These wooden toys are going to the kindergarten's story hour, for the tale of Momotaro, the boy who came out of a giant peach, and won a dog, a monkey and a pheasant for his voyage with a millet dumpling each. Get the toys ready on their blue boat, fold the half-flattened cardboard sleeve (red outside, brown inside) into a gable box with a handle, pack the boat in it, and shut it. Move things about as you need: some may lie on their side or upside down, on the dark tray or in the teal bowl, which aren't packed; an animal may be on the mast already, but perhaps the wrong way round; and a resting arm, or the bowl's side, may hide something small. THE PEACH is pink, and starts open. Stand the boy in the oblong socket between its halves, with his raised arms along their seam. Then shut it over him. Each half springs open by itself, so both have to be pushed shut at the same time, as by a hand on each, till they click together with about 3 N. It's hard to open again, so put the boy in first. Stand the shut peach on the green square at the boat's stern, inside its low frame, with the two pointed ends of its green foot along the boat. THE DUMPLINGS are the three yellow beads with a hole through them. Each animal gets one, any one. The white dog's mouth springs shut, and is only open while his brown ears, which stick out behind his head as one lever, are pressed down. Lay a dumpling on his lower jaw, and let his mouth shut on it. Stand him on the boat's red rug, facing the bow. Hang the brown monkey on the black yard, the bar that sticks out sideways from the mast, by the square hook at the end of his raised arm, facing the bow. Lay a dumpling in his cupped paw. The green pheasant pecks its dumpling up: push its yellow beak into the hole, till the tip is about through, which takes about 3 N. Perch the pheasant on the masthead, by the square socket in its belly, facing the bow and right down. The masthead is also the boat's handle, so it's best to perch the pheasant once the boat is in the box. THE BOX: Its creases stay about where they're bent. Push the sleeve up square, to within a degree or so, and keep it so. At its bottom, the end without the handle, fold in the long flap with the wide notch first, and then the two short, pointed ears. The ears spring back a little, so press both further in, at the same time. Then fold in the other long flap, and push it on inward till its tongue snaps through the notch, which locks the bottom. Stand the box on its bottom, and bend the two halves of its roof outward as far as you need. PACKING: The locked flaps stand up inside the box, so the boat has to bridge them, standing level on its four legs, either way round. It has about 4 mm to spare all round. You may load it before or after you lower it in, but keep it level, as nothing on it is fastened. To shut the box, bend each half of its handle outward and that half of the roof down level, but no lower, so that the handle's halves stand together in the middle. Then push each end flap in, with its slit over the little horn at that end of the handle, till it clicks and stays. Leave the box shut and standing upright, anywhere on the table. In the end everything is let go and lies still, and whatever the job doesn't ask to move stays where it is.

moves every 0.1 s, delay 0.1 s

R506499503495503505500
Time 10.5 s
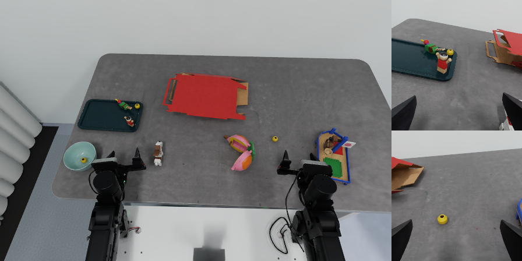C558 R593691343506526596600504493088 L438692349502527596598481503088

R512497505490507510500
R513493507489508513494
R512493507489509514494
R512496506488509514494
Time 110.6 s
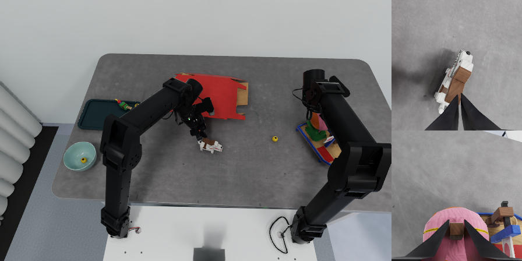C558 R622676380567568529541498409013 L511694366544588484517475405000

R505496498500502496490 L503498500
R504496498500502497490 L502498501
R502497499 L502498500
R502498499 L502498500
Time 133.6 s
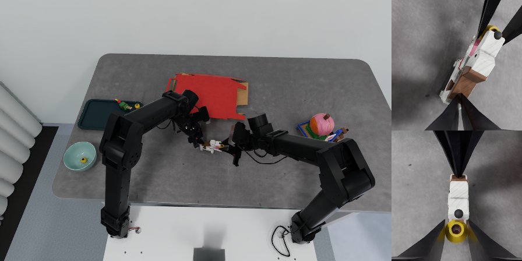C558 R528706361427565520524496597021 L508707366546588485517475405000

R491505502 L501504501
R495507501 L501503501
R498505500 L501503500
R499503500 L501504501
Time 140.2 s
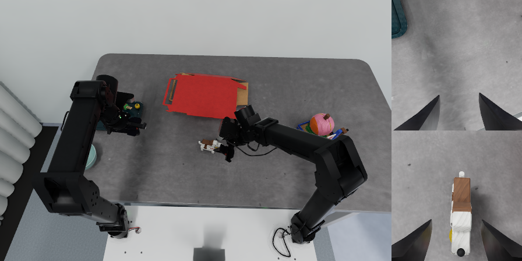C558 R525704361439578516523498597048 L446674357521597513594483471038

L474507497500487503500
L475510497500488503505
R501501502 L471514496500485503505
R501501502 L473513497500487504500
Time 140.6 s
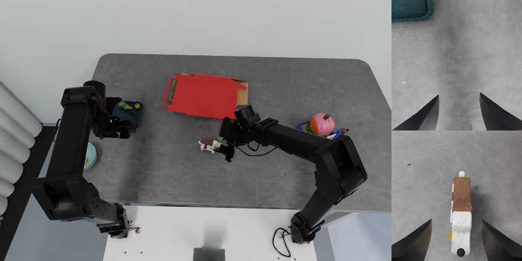C558 R525704361439578516523498597048 L435679355515598514599486490042

L473513498500487504500
L470515497500485503500
L473513497500486503500
L473513497500487503500
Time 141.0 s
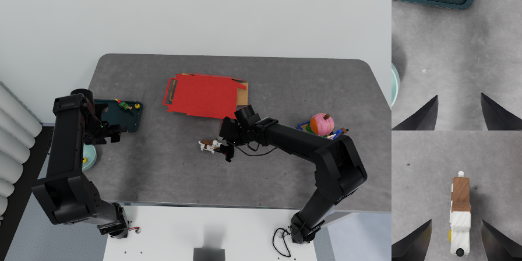C558 R525704361439578516523498597048 L425684353509599514599490509042

L470516497500485504500
L473514497500487504500
L472514498500487503500
L469515497500485503500
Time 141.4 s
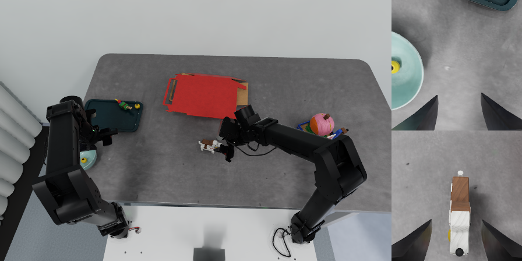C558 R525704361440578517523498597048 L415690352504599515596493526042

L473514497500486503500
L473513497500486504500
L472514497500486504500
L472514496499487504500
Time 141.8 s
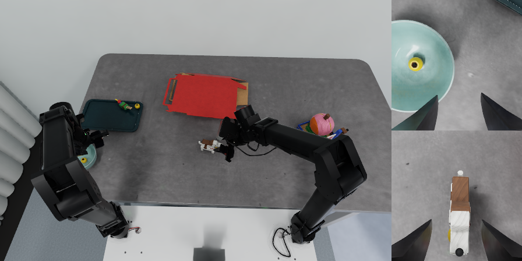C558 R525704361440578517523498597048 L405696350498599513590496544042

L483507498500492502500
L487505499500494502500
L487506499500494502500
L486507499500493502500
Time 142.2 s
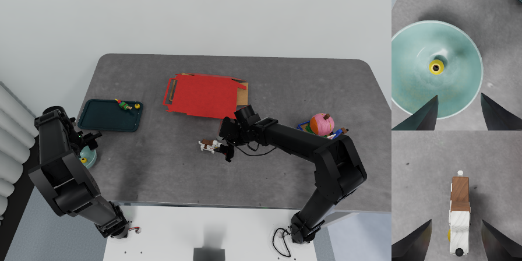C558 R525704361440578517523498597048 L399699349495599512585498552042

L488506498500494502500
L490505498500495502500
L491504499500496502500
L492504499500496502500
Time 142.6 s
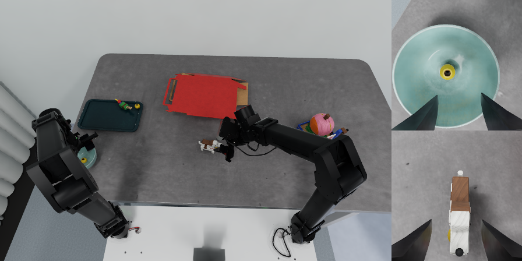C558 R525704361440578517523498597048 L395701349493599511581499558042

L492504499500496502500
L492503498499496502500
L494502499
L497501499
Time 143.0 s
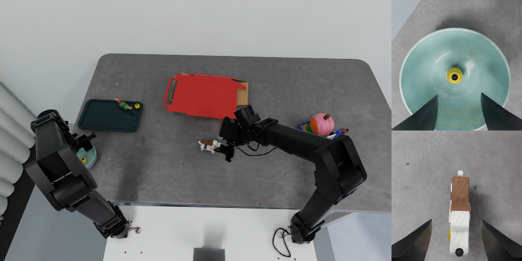C558 R525704361440578517523498597048 L393702348492599510579500561042

L498499500
L498499501
L498499500
L498499500
L498499501
L498499500
L498499500
L498499500
L498499500
L498499500
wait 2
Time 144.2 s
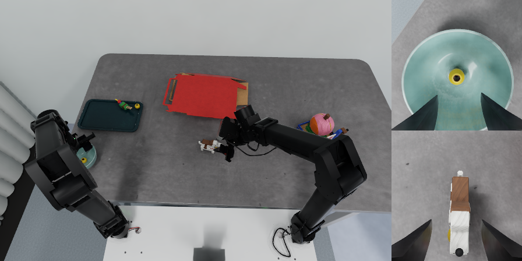C558 R525704361440578517523498597048 L393702348491599510579501562042

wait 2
R492511504500501500494 L497514502500500500495
R484522508500501499494 L494527504501500500495
R482524507500501499495 L494531505500501500495
R484519506 L495526506
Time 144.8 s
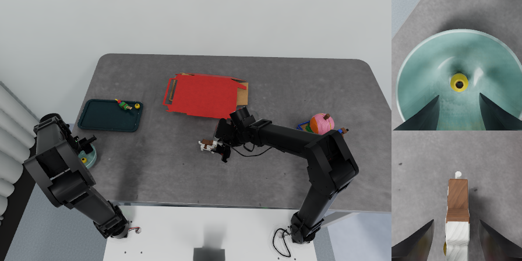C558 R521711363441579516524498597043 L392710348491599509578501562038

R488511505 L497518506
R492508504 L499512505
R496504502 L500506504
R498502500 L501503502
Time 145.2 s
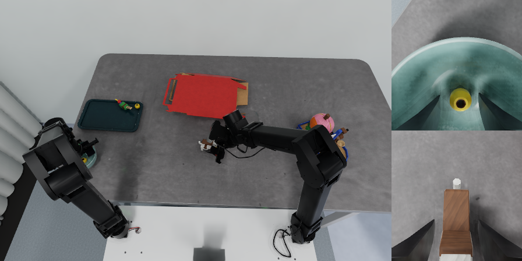C558 R517714365440578517525498597043 L391715350491599510579501562037

R499500500501500500469 L501501501500501499473
R500501499500500500469 L501501501500501499473
R500501499500500500482 L501501500500501499484
R500501500500500500488 L501500500500500500489
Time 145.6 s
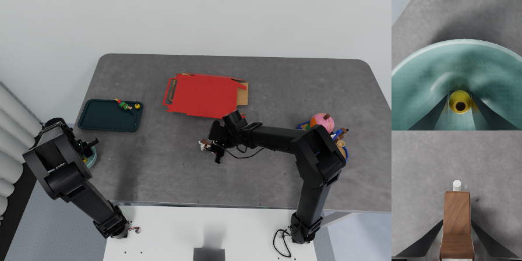C558 R517714365440578518525497597024 L391715350491599510579501562021

R500501500500500500488 L501500500500500500489
R500500499500500500488 L501500501500501500490
R500488499 L501488500
R501476499 L500475500500500499490
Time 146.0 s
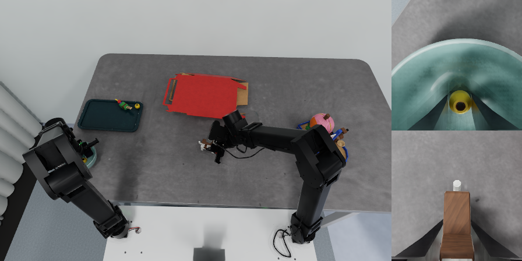C558 R517714365441579517525497597024 L391714350491599510579501562021

R500466499 L500467500
R499464499 L501468499
R500479498 L503482497
R500492497 L503494498
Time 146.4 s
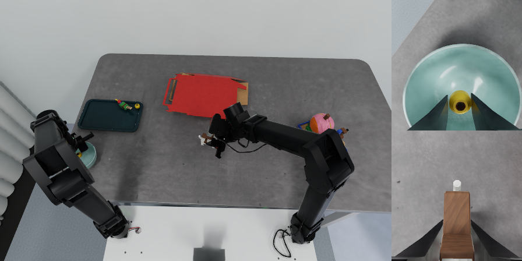C558 R517702365440578518525496597024 L390703350490599511578501562021

R500499497 L502500499
R500498498
R499498499
R499497499
R499497499
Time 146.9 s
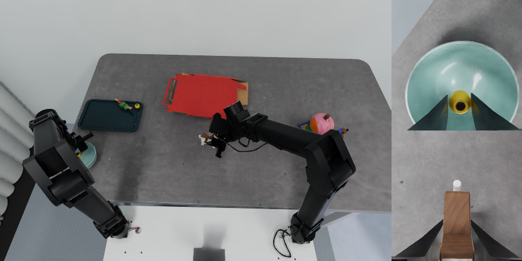C558 R517703365441579518525497597024 L390703350491599510578501562021

R499497499
R499497499
R499497499
R499497499
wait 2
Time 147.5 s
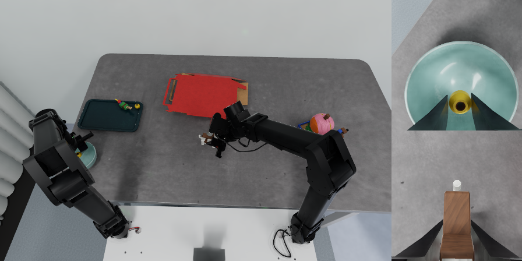C558 R517702365441579518525497597024 L390703350491599510579501562021

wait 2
R513498494500501500490 L508490501500503500490
R527497487500504499490 L516481501500505500490
R534496485500505499490 L521475501500507500490
R523498491500504499490 L514484500500504500490
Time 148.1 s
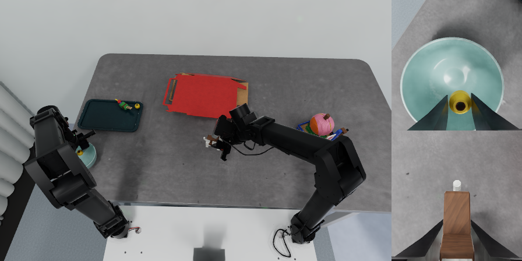C558 R525700360442579520529497596024 L395697351492599511582500557021

R522499491500504499490 L521494500499506500490
R528499487500504498490 L531500501499510500490
R534497485500505498490 L539501501499512500490
R524499490501504498490 L526501500499508500490
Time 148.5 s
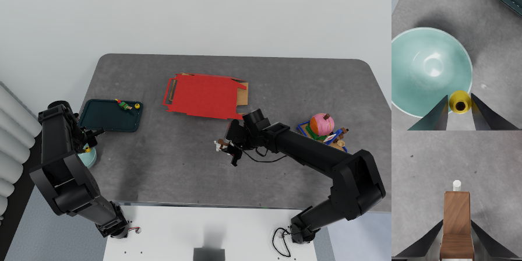C558 R535699354443579522534498594024 L406695352493599512589500546021

R524500490500504498490 L525501500500508500490
R529499489500505498490 L531502501500509500490
R535498487500506498490 L537501502500511500490
R524499490500504498490 L525501501500507500490
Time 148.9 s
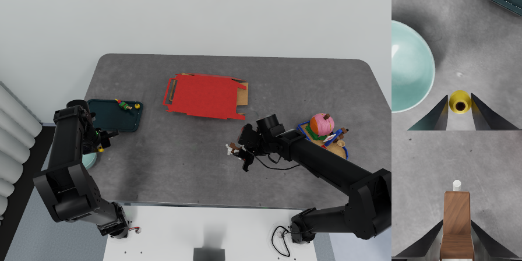C558 R545698349446580527541497591024 L418695353496599513594500533021

R524500490500504498490 L525501500499507501490
R530500490500506498490 L531501501499509501490
R536500488499507497490 L537501501500511500490
R524500491499504498490 L524501500500507500490
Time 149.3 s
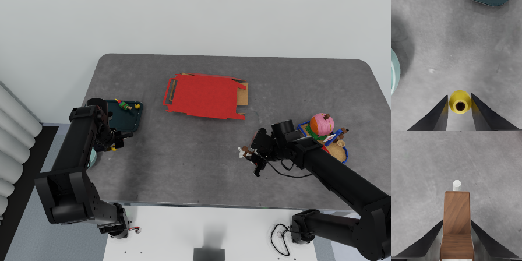C558 R556697345451581531548496588024 L430695354497599513598500520021

R524501492499505498490 L525501501500507500490
R530501492499507498490 L531501502500509501490
R537501491499509497490 L537501502500511501490
R525501492499505498490 L524500502500507500490
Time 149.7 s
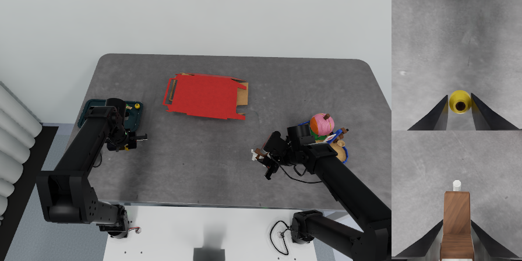C558 R567697342457583535557495582024 L442696354499599513600500506021

R524501492499505499490 L523499503501507501490
R529501493499507499490 L530499504501509501490
R536501492498509499490 L536499504501511500490
R524501494498505499490 L524499504501507500490
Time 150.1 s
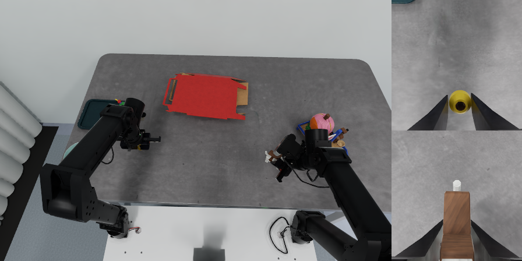C558 R579697340463584539566495575024 L453696354501599513600500492021

R523500493499505500490 L524499504501507500490
R529499494500507500490 L531499504501509500490
R535500493499509500490 L537500504501511500490
R522500494499505500490 L525500504501507501490
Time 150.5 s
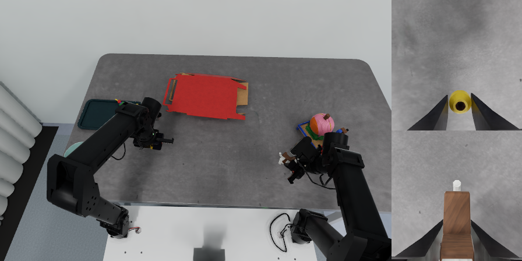C558 R590697337468585541574495567024 L465696355503599512598499479021

R522500496500504500490 L524500504502507501490
R528500498500506501490 L529500505502509501490
R535500499500508501490 L537501505501512500490
R522499499500505501490 L525501505501508500490
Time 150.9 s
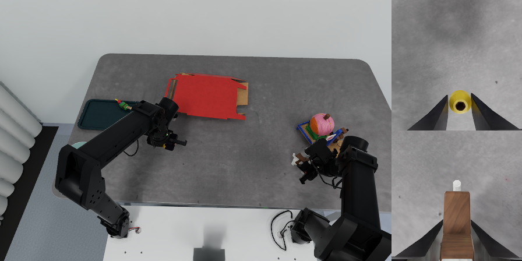C558 R601697336473586544581495559024 L477696356505599512594500466021

R521499503500504501490 L525503504501508500490
R526499507500505501490 L530504504501510500490
R533500509500506501490 L537506504501512500490
R523499507501504501490 L525504504501508500490
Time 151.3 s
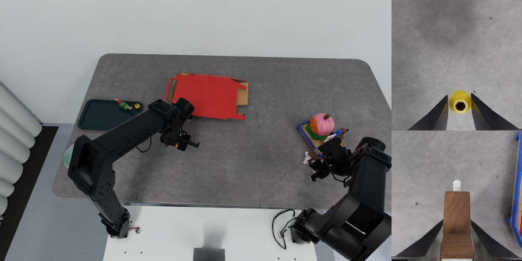C558 R612697338477586545585496552024 L489698357506599512589500454021

R521499510501503501490 L525506504501508500490
R525499514501504501490 L530508504501510500490
R530500518501506500490 L536511504501512500490
R521500512501504501490 L525508504501508500490
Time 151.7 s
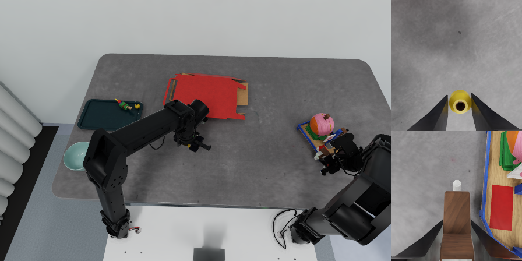C558 R622697343480586547588495547024 L500701358508599511582500443021

R521500512500504501490 L524508504502508499490
R525500515499505501490 L530510504501510499490
R530500518500506501490 L537513505501512500490
R522501511500505501490 L525510503501508500490
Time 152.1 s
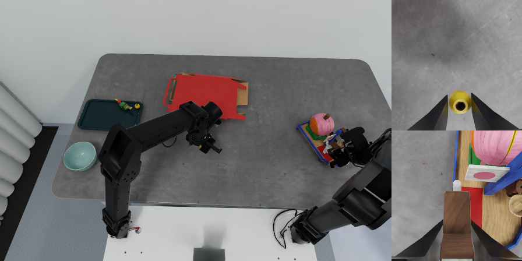C558 R632697349482586549591495542024 L511704360510599511575500434021

R510501504 L524509502501508500490
R501502499 L527509504501509500490
R499502499 L529512503501510500490
R499502498 L523510502500509500490
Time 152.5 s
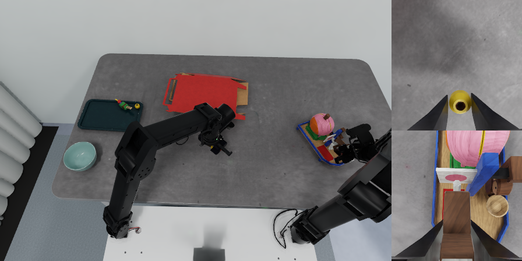C558 R634697350483585549592495540024 L521708360511599511567500425021

R499502498 L514506502500505500490
R499502498 L508509501500503500490
R499502498 L505512500
R499502499 L505513501
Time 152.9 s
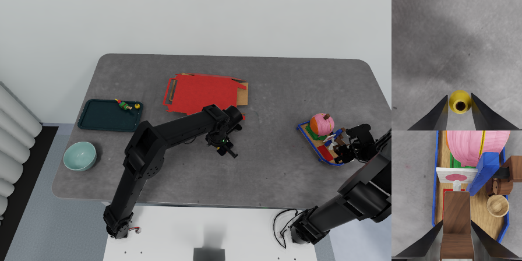C558 R634697350483585549592495540024 L526711361512599510563500422021

L504512501500501500490
L503511500
L502510500
L501510499
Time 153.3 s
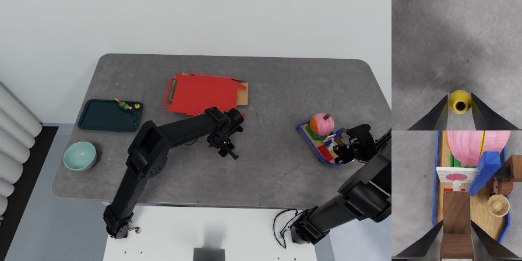C558 R634697350483585549592495540024 L527714361513599510562500422021

L500511500
L500509500
L500506500
L500504499
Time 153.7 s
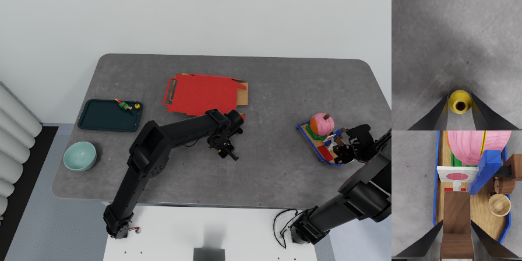C558 R634697350483586549592496540024 L527716361513599510562500422021

L500504499500501500514
L500503499500501500512
L500502500500501500508
hold
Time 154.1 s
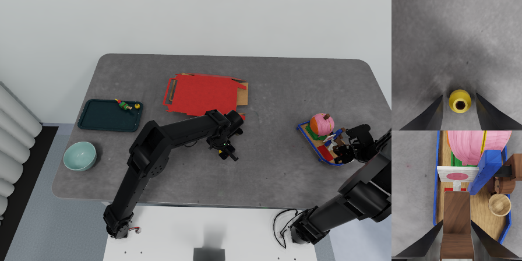C558 R634697350483586549592496540024 L527716361513599510561500421031

hold
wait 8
R500509500 L498487498
R500517501 L495473496
R501520503 L489464502501497499500
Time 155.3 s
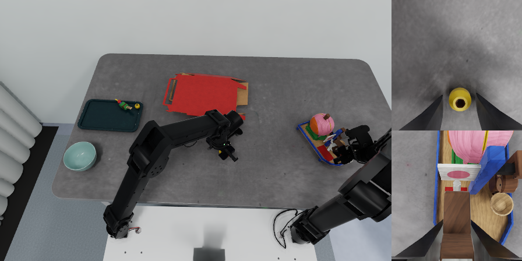C558 R633700349482586548592497539024 L526714360512599509561500421031

R501517505 L485462510503495497500
R501514505 L482468513503494497500
R499508509502499500490 L479475518504493497500
R497503513504500500490 L477481522506491496500
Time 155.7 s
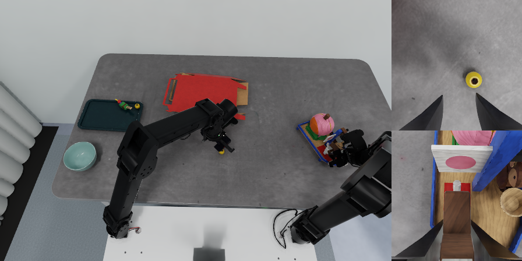C558 R633706350482586548592497539024 L520701365516598514566500425031

R495501517506500501490 L475484527507490495500
R496500512504500501490 L485489519505493496500
R499500507507500502490 L486488519506493496500
R500502503510500503490 L481487521507492496500
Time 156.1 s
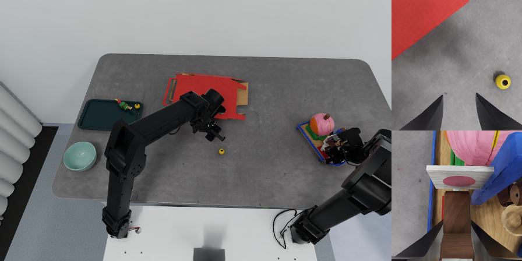C558 R632707354481583553592497539024 L513698373518596522573501432031

R501503503512500504490 L476483527508490495500
R501501504509499502490 L484487520506493496500
R501499503505499500490 L485488519507493496500
R501500502 L481488522508491496500
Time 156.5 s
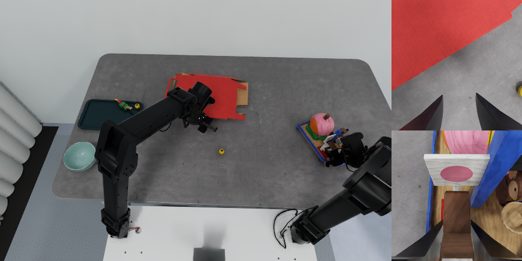C558 R632708354478576561593497537024 L505694380520593530579502439031

L475485529509489495500
L484488521507492496500
R500501501501499499514 L484491520507493497500
R500501501501499499511 L480491524508492496500
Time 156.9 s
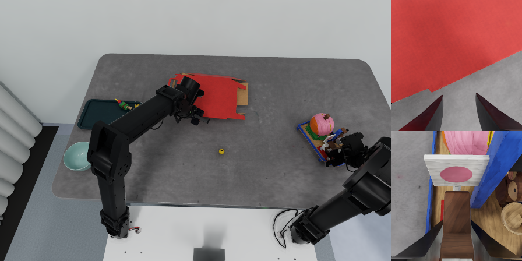C558 R632708354478576562593496538026 L498691388521589540585503448031

R500501501500499499507 L474489530510489495500
L474489532510489495500
L475490531510489495500
L474492530510489496500
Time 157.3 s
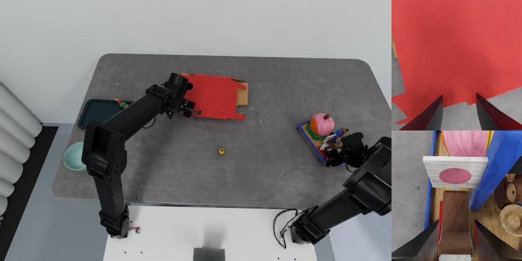C558 R632708355478575562592496538034 L488690399520583551592503460031

L474493530511489496496
L475493531511489496500
L476494529510489496500
L484495520507492497500
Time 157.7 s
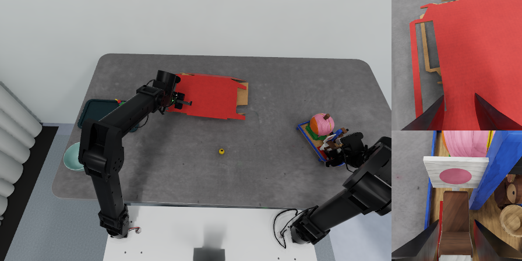C558 R632708355478575562592495538034 L478689410516576563596502473029

L487495516506494498500
L488496516506495498500
L487496516506494499500
L489496513505495499500
